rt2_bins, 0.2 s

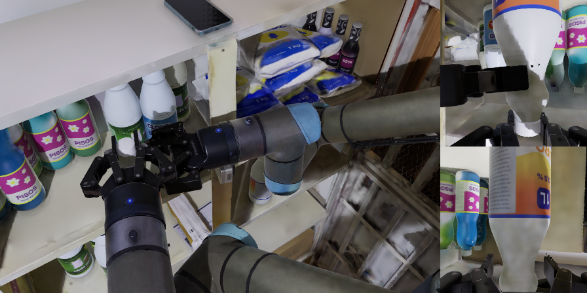R 443 341 205, 27 96 -7, -96 27 0, 65. L 451 346 261, 95 -31 -5, 31 95 0, 30. Camera 20 443 712, 57 -36 -74, -54 -84 0

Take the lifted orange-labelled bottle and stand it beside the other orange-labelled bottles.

0 128 129 128 128 128 128 63 127 127 128 128 128 128 255
